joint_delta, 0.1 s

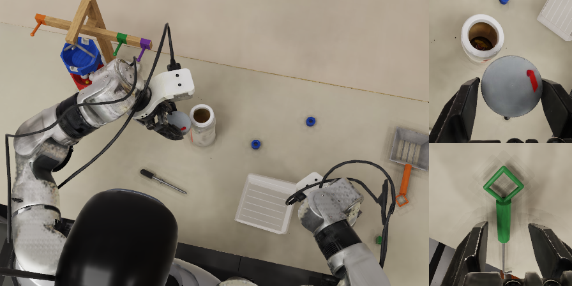R joints -45 -73 50 -13 5 78 66, 209 -292 18, -11 -16 -98, 75 -67 2, 37. L joints -83 41 -41 3 -27 90 -62, 307 35 140, 7 -47 -88, -88 -44 17, 50. Camera -22 -115 992, 34 8 -94, 24 -97 0

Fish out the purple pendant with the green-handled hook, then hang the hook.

R504500499501506491502499 L500500500499500500500458
